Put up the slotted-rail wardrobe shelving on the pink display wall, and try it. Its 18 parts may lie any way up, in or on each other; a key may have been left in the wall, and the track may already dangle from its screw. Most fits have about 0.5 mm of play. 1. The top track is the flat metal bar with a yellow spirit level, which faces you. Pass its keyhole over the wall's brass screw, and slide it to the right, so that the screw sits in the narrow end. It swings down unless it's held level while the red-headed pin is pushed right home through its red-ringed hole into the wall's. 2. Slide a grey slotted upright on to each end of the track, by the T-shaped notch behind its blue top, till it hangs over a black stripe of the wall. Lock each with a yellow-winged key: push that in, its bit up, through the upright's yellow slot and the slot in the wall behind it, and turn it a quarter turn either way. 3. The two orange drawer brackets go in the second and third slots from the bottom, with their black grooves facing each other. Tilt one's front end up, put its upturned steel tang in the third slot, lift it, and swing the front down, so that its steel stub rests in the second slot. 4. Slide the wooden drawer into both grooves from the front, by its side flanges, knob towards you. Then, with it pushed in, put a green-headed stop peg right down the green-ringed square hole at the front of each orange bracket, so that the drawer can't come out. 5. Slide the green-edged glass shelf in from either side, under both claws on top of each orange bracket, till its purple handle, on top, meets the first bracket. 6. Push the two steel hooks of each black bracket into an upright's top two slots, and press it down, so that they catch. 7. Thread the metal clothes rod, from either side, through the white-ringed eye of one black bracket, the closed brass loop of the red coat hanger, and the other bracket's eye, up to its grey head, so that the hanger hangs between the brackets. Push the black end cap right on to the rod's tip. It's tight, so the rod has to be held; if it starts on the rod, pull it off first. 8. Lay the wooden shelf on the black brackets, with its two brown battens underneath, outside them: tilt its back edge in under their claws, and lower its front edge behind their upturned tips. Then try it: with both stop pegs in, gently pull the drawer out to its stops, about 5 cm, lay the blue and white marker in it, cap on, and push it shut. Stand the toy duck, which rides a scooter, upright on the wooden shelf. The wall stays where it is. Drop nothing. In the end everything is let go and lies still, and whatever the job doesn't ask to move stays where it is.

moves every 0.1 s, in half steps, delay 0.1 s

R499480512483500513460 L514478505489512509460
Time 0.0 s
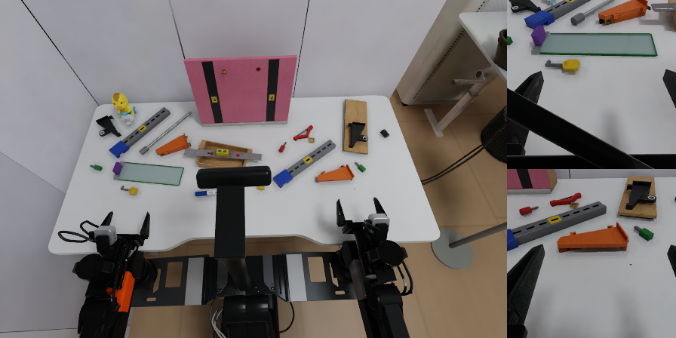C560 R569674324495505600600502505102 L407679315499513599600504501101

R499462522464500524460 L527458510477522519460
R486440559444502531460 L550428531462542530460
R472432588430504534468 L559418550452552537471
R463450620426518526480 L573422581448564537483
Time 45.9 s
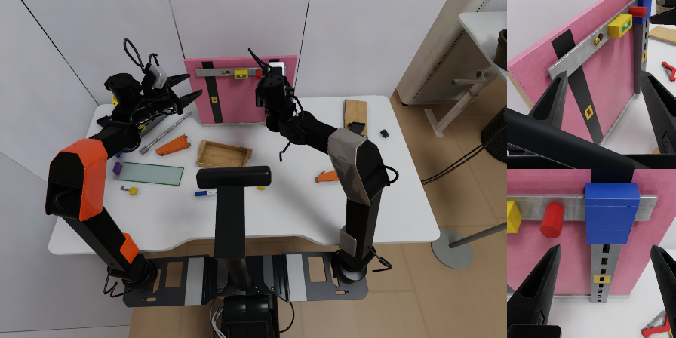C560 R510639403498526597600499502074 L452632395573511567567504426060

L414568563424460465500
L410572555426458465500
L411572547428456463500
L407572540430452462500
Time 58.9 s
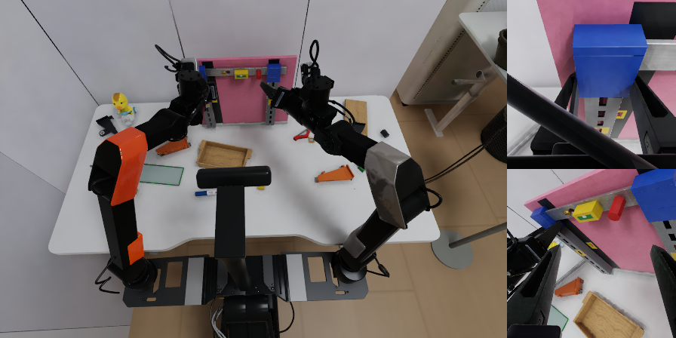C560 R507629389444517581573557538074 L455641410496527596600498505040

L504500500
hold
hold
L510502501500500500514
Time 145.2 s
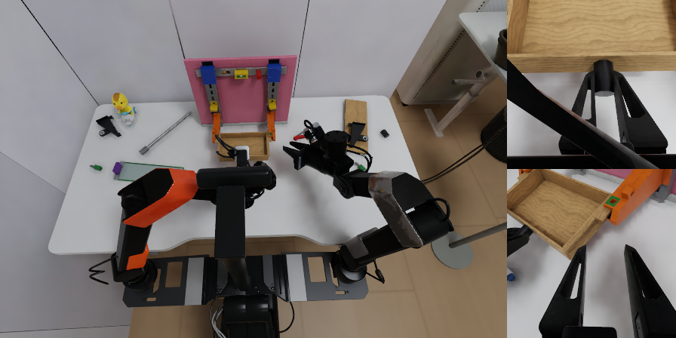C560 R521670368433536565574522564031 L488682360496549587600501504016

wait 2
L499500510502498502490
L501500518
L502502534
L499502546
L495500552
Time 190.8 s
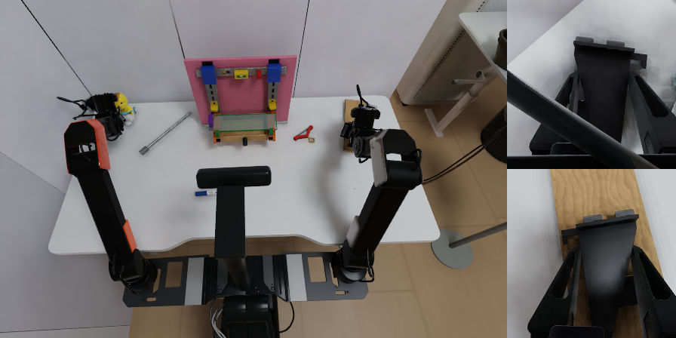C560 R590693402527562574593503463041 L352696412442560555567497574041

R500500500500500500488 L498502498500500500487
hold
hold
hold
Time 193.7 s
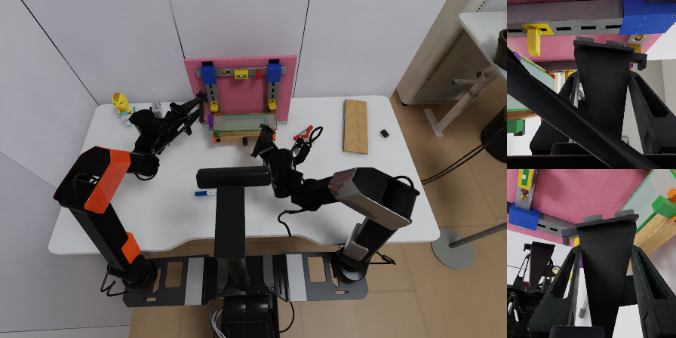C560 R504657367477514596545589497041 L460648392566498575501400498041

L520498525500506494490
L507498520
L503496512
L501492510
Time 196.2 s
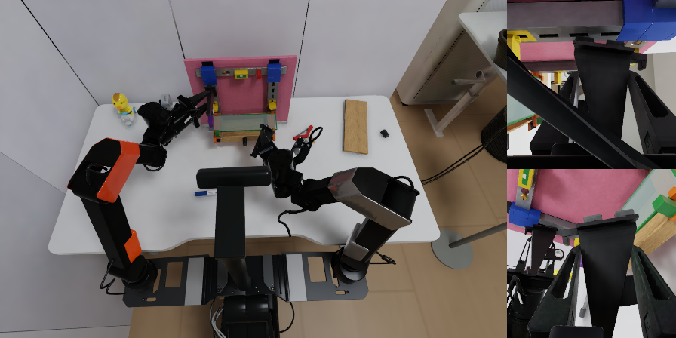C560 R504657367477514596545589497041 L462647397567496574498400497041

L508504506
L506502506
L500500500
hold
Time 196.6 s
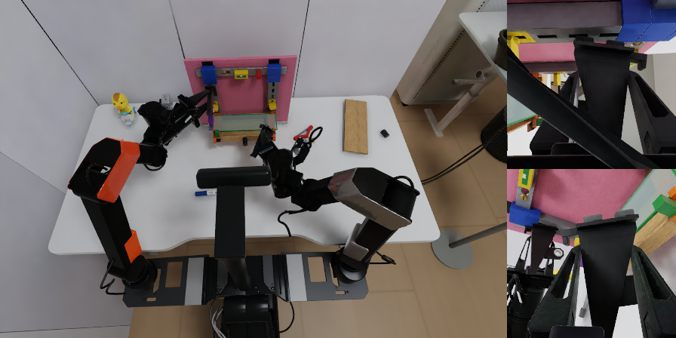C560 R504657367477514596545589497041 L462647398567496574498400497041

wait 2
L504500500500500500490
L506502500
L502508500
L500510502
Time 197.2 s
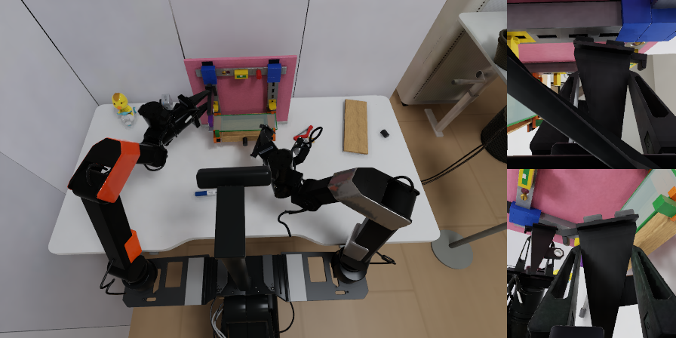C560 R504657367477514596545589497041 L463647397567496574498400497041

L498512502498502500490
L498516504
L498518504496500502490
L496516504
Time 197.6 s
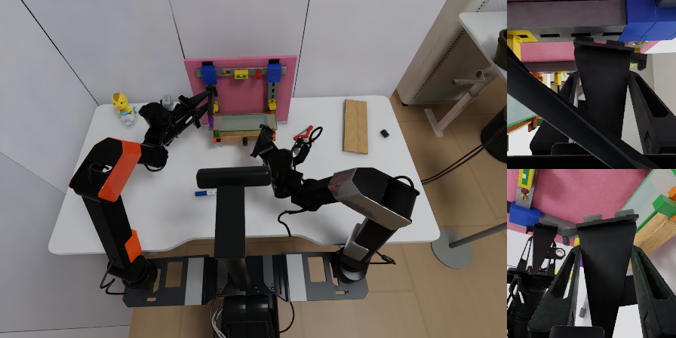C560 R504657367477514596545589497041 L463648398567496574497400497041

L496510506
L498504508498498504490
L497502510500498506490
L497498510502496506490
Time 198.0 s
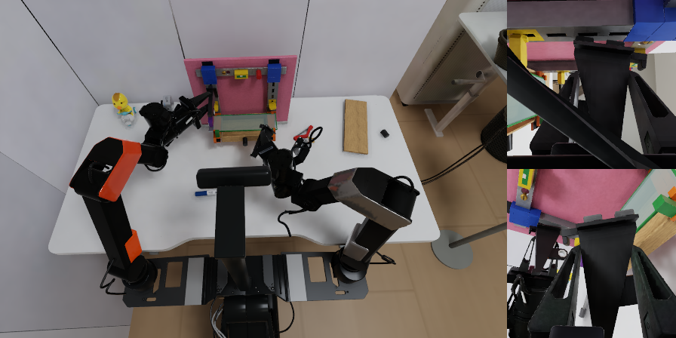C560 R504657367477514596545589497041 L463649398568498573499400498041

L500500500500500500490
L500500500500500500490
hold
hold
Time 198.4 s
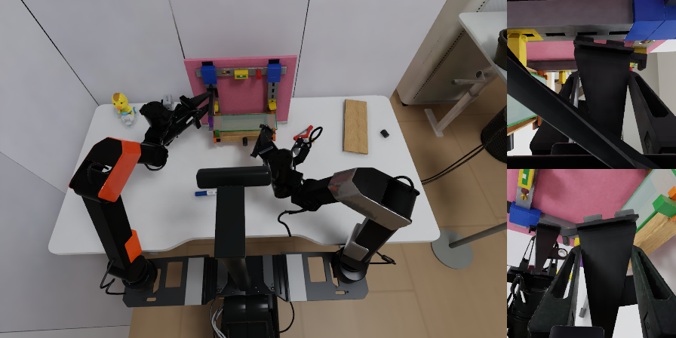C560 R504657367477514596545589497041 L463649398568499573500400498041

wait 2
L500508502
L498512504496500502490
L496508506498498502490
L496502508
L494498508502496500490
L500500500500500500490
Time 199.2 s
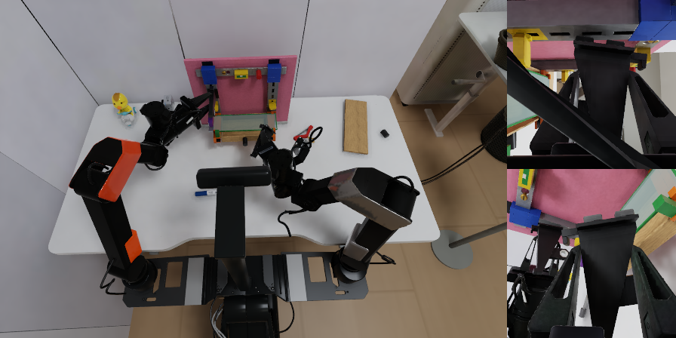C560 R504657367477514596545589497041 L463650398568500573501400499041

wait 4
L500500500496500502490
L498500504498498500490
L496496506
L492494507504496500490
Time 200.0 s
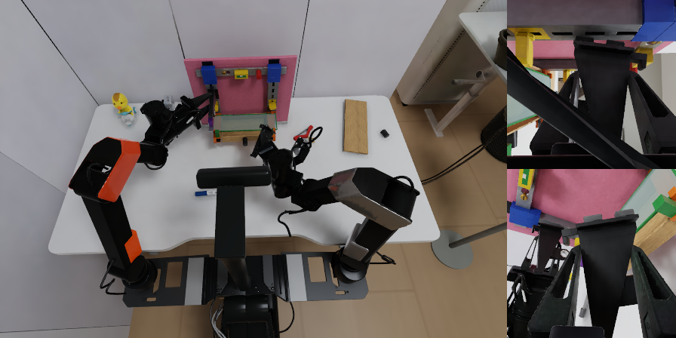C560 R504657367477514596545589497041 L463650398568501573501400501041

L489492509506494500490
L489490509502494492490
L489488509501494484490
L491486511494494494490
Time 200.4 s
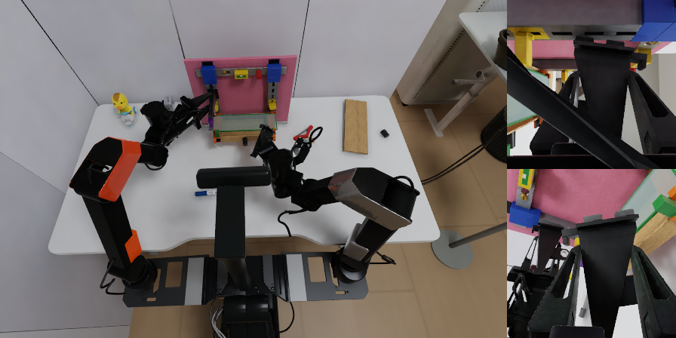C560 R504657367477514596545589497041 L463650398568499573498400501040

L493486514490494507490
L500500500500500500490
L500500500500500500490
L500506502
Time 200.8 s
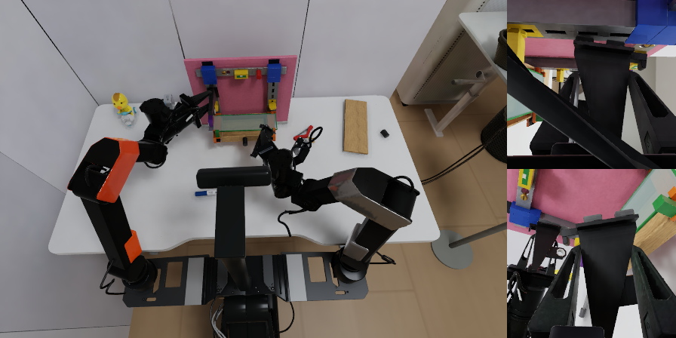C560 R504657367477514596545589497041 L464649398568501573497400504040

hold
hold
hold
L494496500504498500490
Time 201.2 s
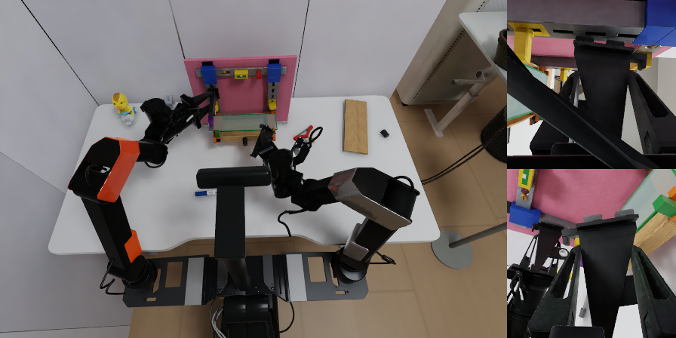C560 R504657367477514596545589497041 L464650398569503573498400507040

L492494498508498500490
L490490495510498499490
L490490493510498499490
L490492493510498501490
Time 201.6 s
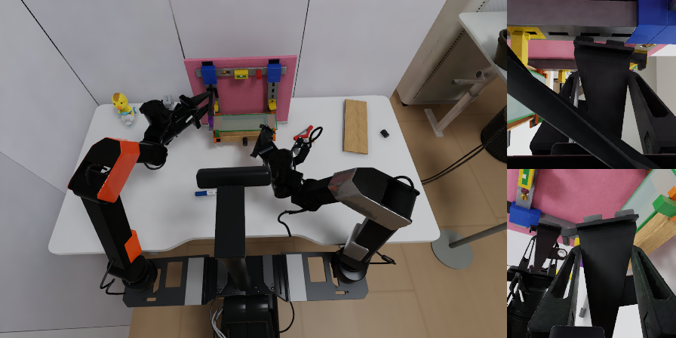C560 R504657367477514596545589497041 L463649398568500574498400502040

L493492492510498501490
L497494492
L498498494
L500500496
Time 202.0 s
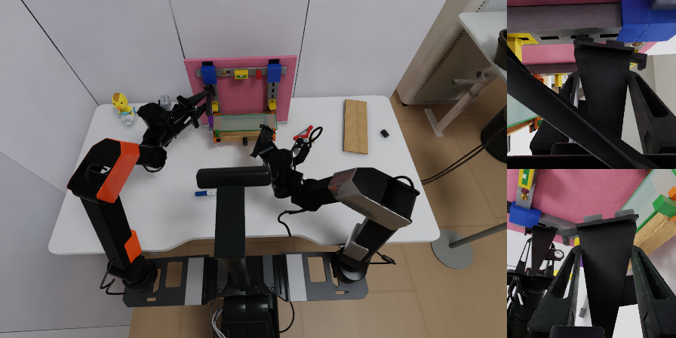C560 R504657367477514596545589497041 L461647397566496575498400496040

L502500496
L502500496
L502500496
L502500496
hold
L504500494498502498490
L508502493
L508502495
L506502496
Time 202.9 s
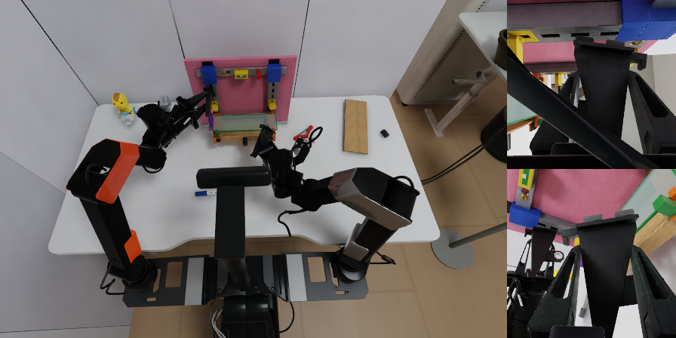C560 R504657367477514596545589497041 L461647396566496575498400496040

L504500498
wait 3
L500500504498502498490
L497500510
L497502512
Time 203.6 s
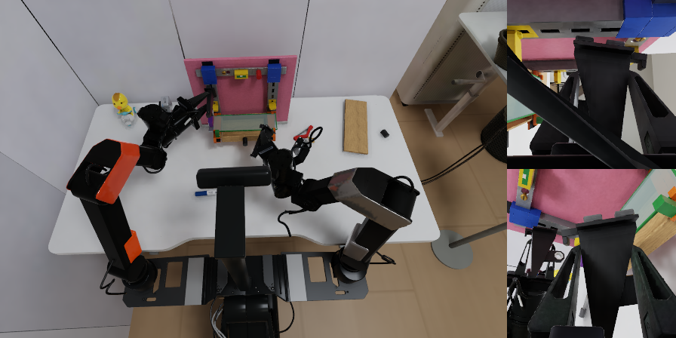C560 R504657367477514596545589497041 L462647396567495574497400497040

L497504512
L502506508
L504504506
L506504504
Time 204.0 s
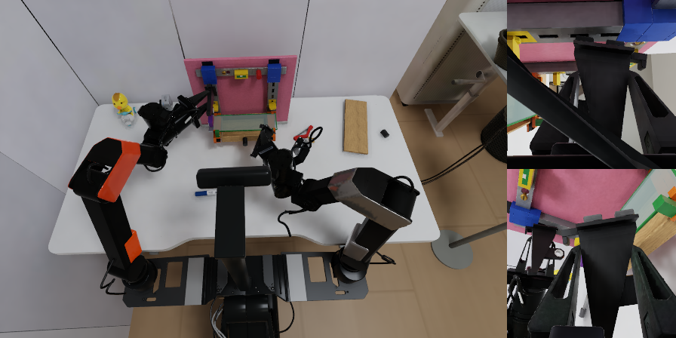C560 R504657367477514596545589497041 L462647397567496574497400497040

L508504504
L504506506
L500500500
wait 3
L504502500
L506502498
L504506500
L502508500
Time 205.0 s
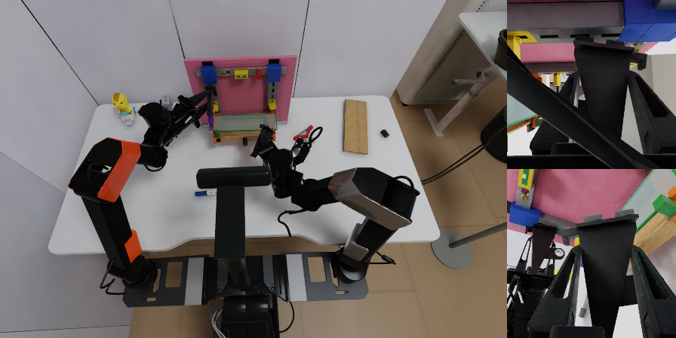C560 R504657367477514596545589497041 L462647398567496574497400497040

L500512502
L500516504496500502490
L498518504
L498520504
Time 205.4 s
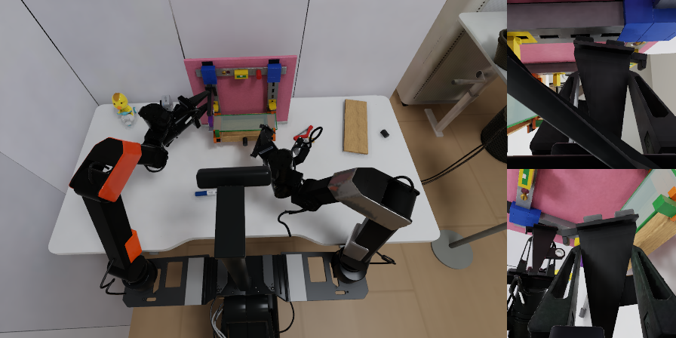C560 R504657367477514596545589497041 L462648397567495574497400496040

L498516506
L499512510498500506490
L499510510496500508490
L500500500500500500490
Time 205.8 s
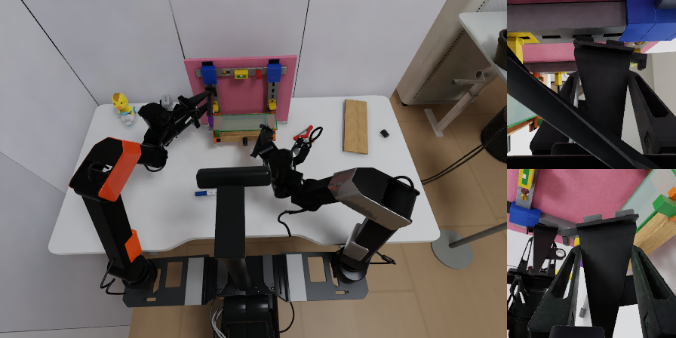C560 R504657367477514596545589497041 L462648398567496574498400497040

L500500500500500500490
hold
hold
hold
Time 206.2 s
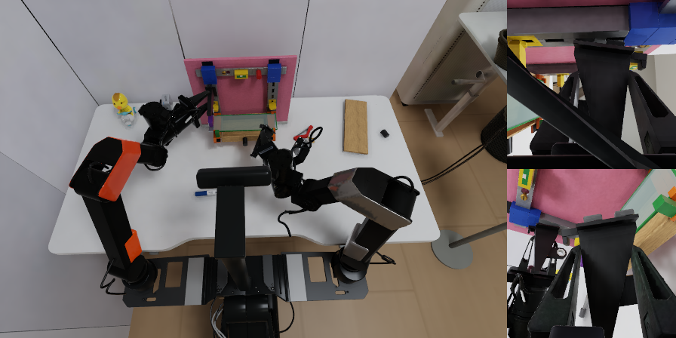C560 R504657367477514596545589497041 L462648398567497574498400497040

hold
L500506502
L500508502
L500510502498500502490
L498514502496500502490
L498508504496498502490
L498502506498498504490
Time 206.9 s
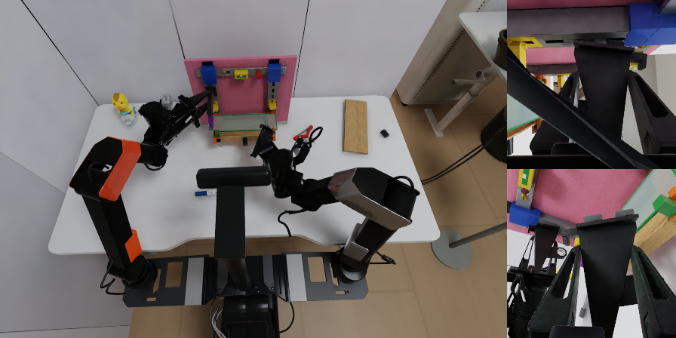C560 R504657367477514596545589497041 L462648398567497574499400497040

L498502506496498496490
L496502506495498488490
L498500506490498495490
L502498506484500505490
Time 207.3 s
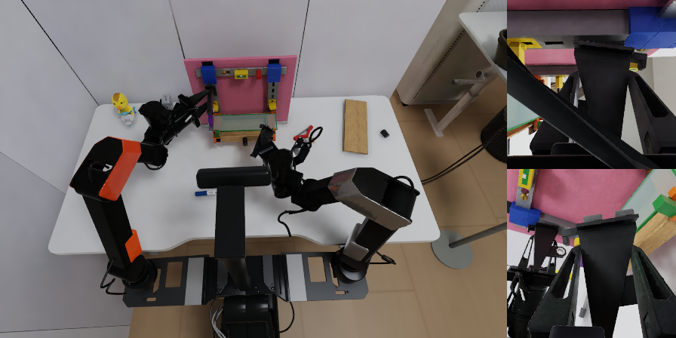C560 R504657367477514596545589497041 L462648399567498575497400500040

L500500500500500500490
L500500500500500500490
hold
hold
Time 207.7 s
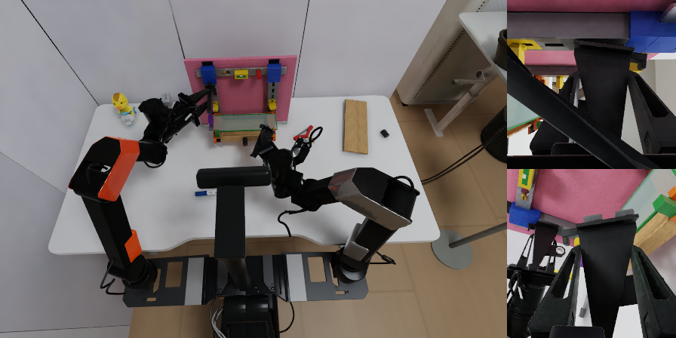C560 R504657367477514596545589497041 L462648400566500575498400502040

hold
hold
L500502498504498504490
L502500494509496511490
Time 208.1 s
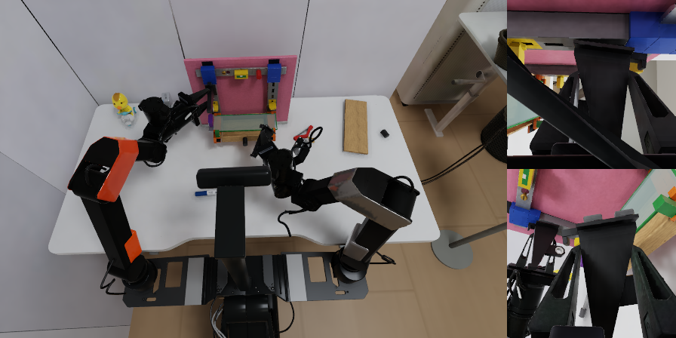C560 R504657367477514596545589497041 L462648400566501575499400503040

L502498496508498502490
L500500498502500492490
L498500500499500488490
L496500500499500486490
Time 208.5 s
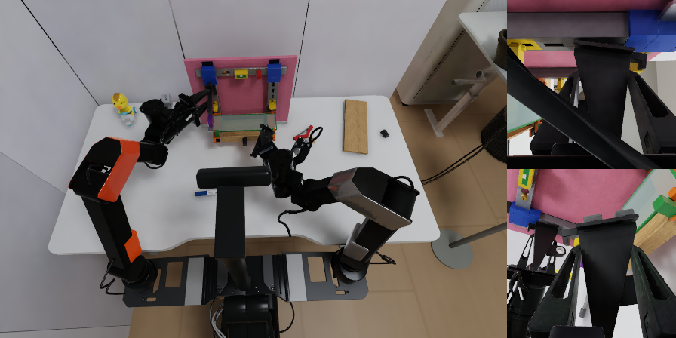C560 R504657367477514596545589497041 L462648399565499576498400500040

L498498502496500494490
L500498502494500502490
L502498502492500507490
L502496502491500509490
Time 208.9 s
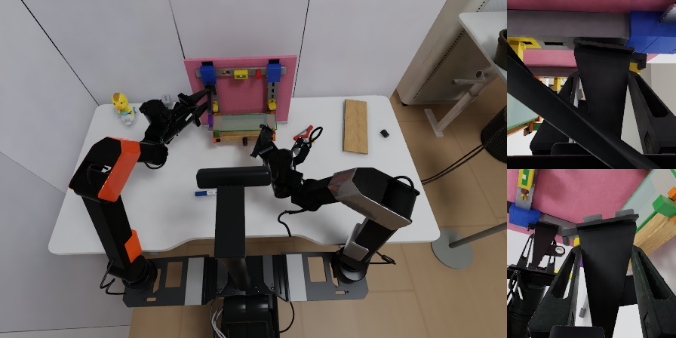C560 R504657367477514596545589497041 L462648400565500576496400503040

L500494504490500503490
L500494504490500499490
L498494506490500497490
L498494506488500497490
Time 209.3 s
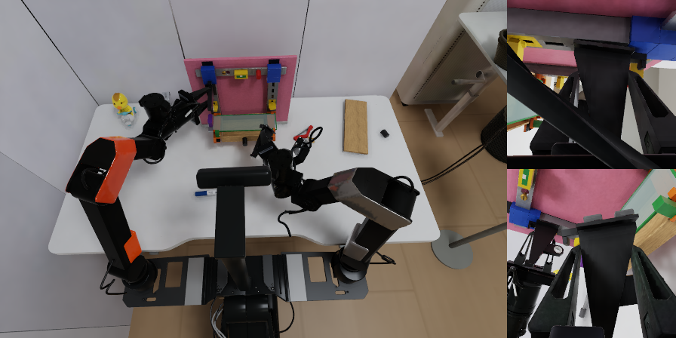C560 R504657367477514596545589497041 L462647400565507576498401511040

L498494504494500498490
L500494502
L500496502
L500496502
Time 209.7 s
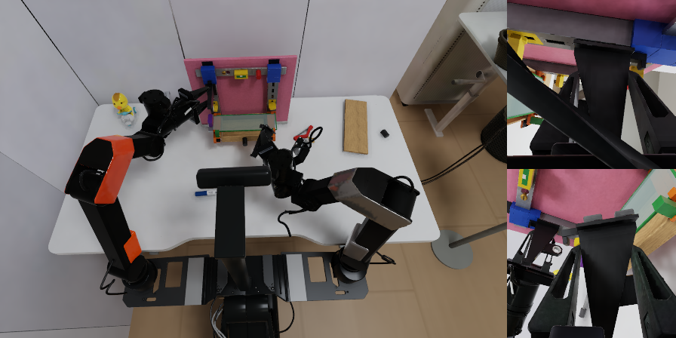C560 R504657367477514596545589497041 L462647401565510575497401515040

L500496502
L500496502
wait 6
L502504500498496500490
L502510498498494500490
L500514498496492500490
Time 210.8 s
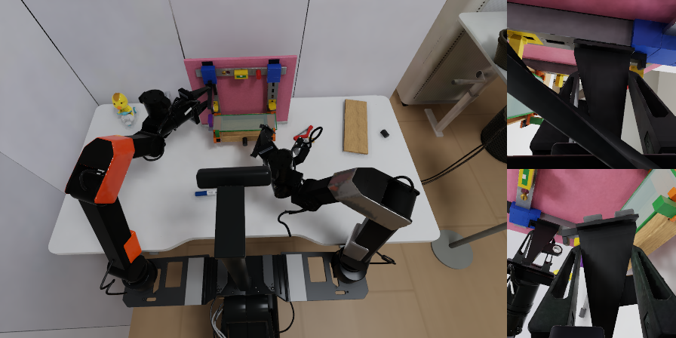C560 R504657367477514596545589497041 L462647401565509576497401515040

L500520500494494502490
L500524500492496502490
L500528500492496502490
L498528500492502500490
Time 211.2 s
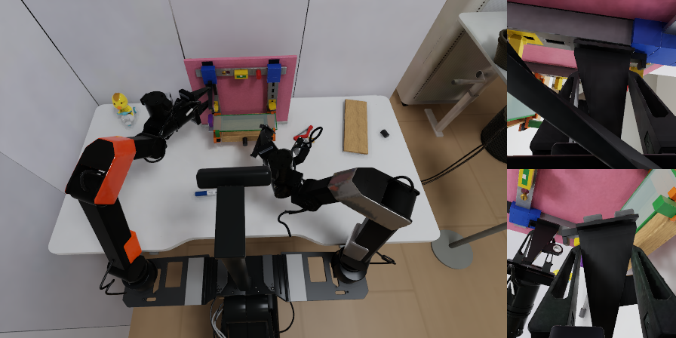C560 R504657367477514596545589497041 L462647401563509577496401514040

L494526502490508499490
L492528502490510497490
L492528502488510497490
L498526500490502499490
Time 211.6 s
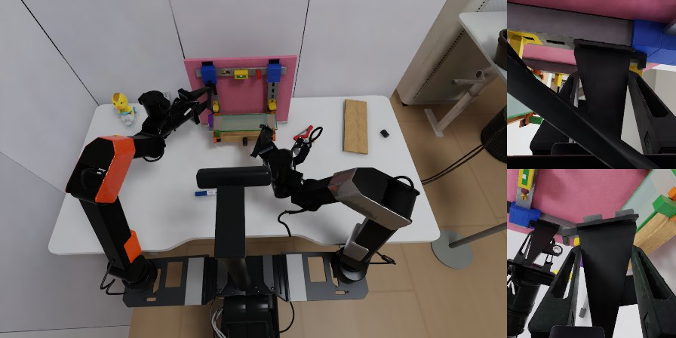C560 R504657367477514596545589497041 L462647401567508574496401514040

L502524498492494503490
L504522498494488504490
L506518496494488506490
L502520498492496503490
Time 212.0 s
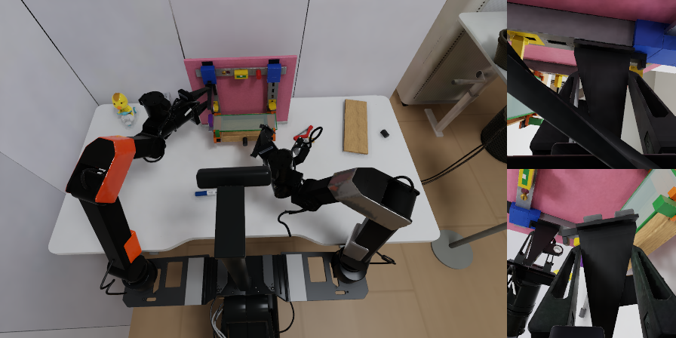C560 R504657367477514596545589497041 L462648401564508576495401514040

L496524498490506501490
L494528500490510499490
L492528500488510497490
L498528500492500502490
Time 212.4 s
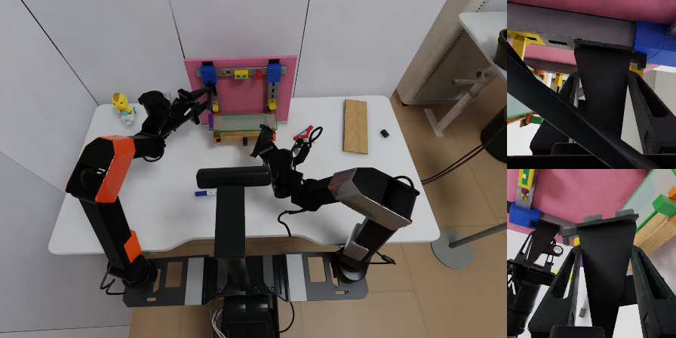C560 R504657367477514596545589497041 L462648401567508574495401515040

L504526498494492504490
L504516498498492504490
L500504496502500502490
L498504498
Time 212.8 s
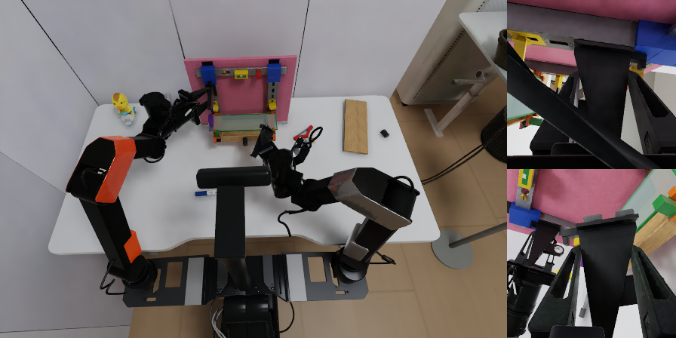C560 R504657367477514596545589497041 L462648401565508576495401515040

L498506498
L500508496
L500508496
L500506498
L500506498
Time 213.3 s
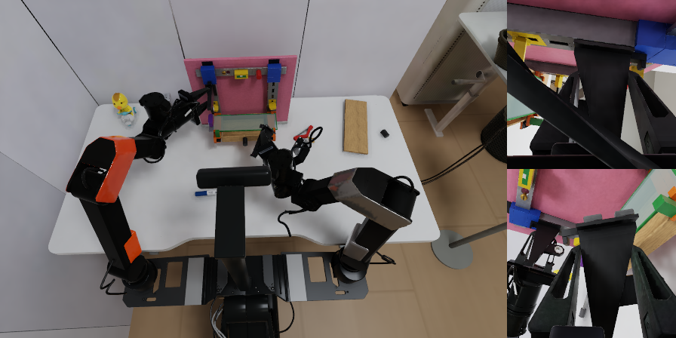C560 R504657367477514596545589497041 L462648401565507575495401514040

L500506498
L500504498
hold
hold
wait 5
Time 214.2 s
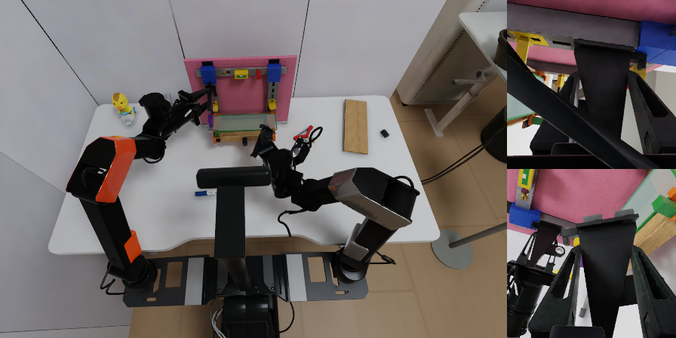C560 R504657367477514596545589497041 L462649400565508575496401514040

hold
L500498500500498498516
L498496500500498498516
L479496479502498500512
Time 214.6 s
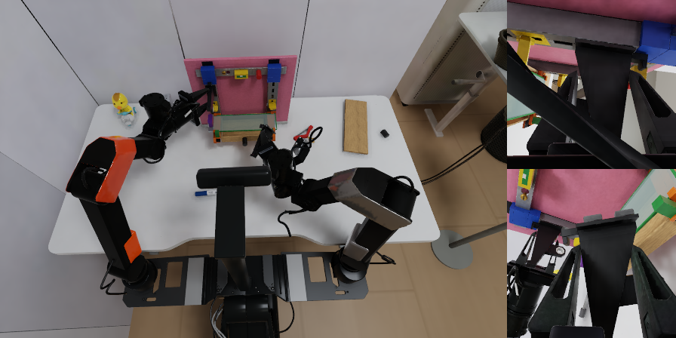C560 R504657367477514596545589497041 L462649400565508575496401515048

L460494459
L453486451
L453478455
L472478474
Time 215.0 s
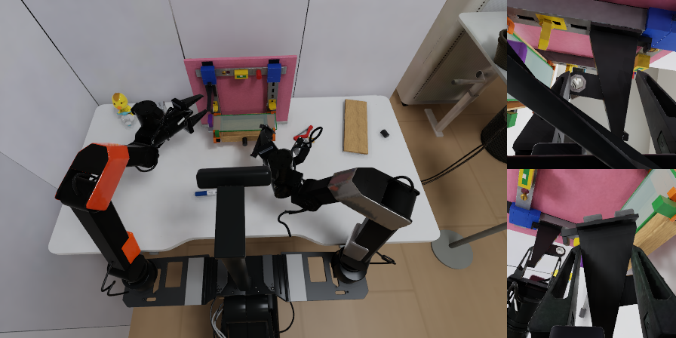C560 R504657367477514596545589497041 L457651393566510575496401517055

L485482491
L494488500
L496494502
L498496502
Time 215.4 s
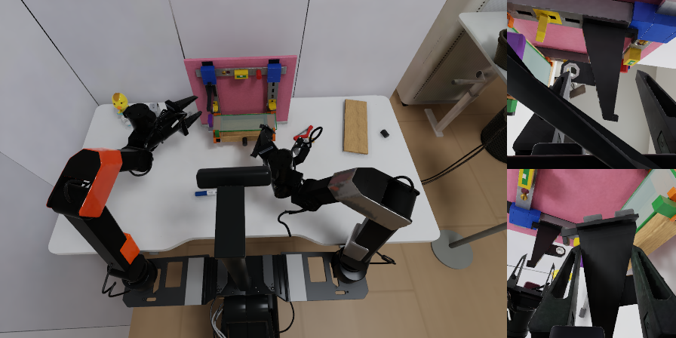C560 R504657367477514596545589497041 L454649391565509575496401515055

L498496502
L498496502
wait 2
R505494518499490512490 L482474493512506503500
R508488535497482522490 L465450484522510507500
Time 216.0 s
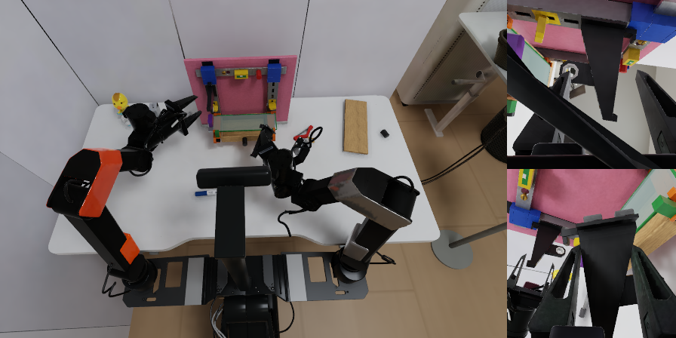C560 R503657367472515595543590499041 L454648390567507574497401513055

R516478567494474534490 L442416464541512517500
R509470585493464542490 L431392448557516524500
R524466594495464542490 L478402433570516528500
R533464590496462540490 L529428428576516531500
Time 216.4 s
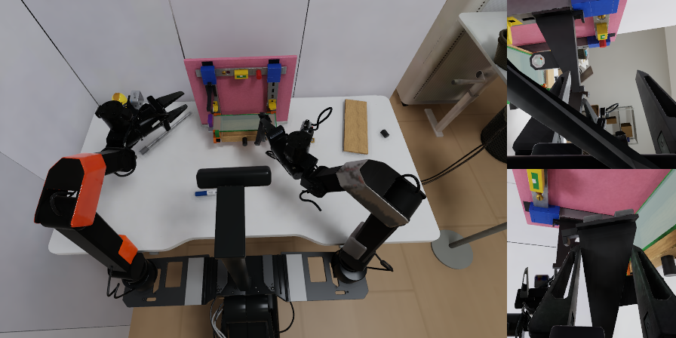C560 R503654378448510585522598501041 L446634383574496567510402483055

R545470575496466530490 L575468428561518524500
R550472561499472522490 L590492437547516517500
R537482550501486514490 L577504451531512510500
R523488550502496506490 L560504462520510505500
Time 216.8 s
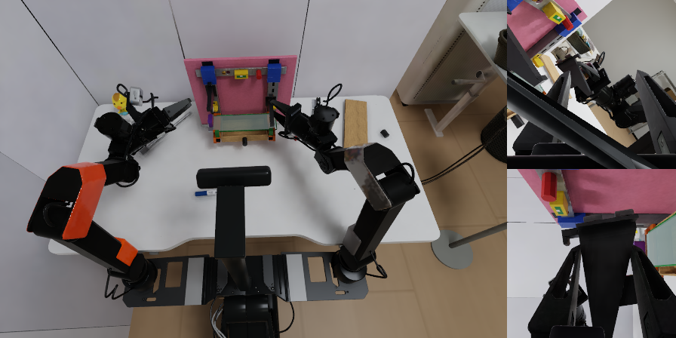C560 R509649390428501570502600500041 L456627371581483556522421443055

R508496535 L533504480508506502500
R505496522 L517504491
R503498516 L504502498
R501498512
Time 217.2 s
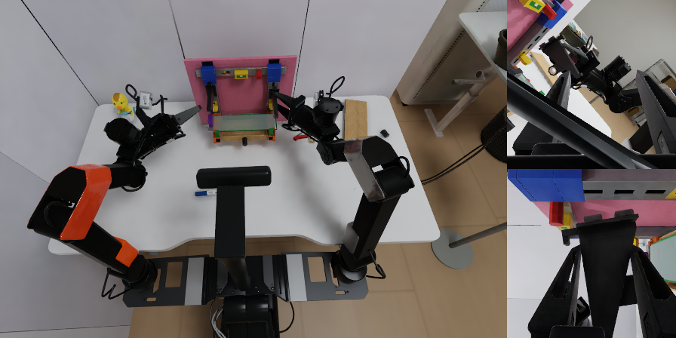C560 R511648396427500569500600500041 L462627368583480552522425438055

R502498508
R502500504
R502498504
hold
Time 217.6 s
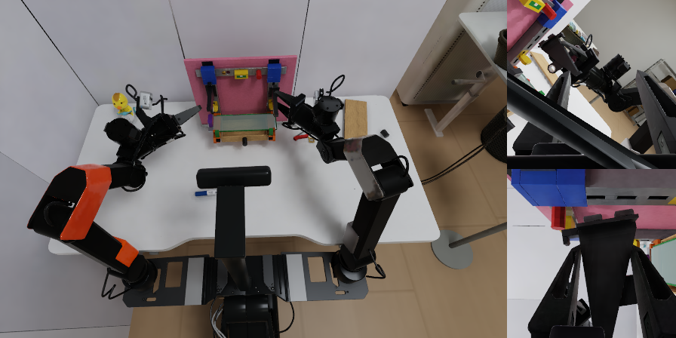C560 R511648397427500569500600501041 L462627368583480552521425438055

hold
hold
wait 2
R502500504500500502490
R503500508
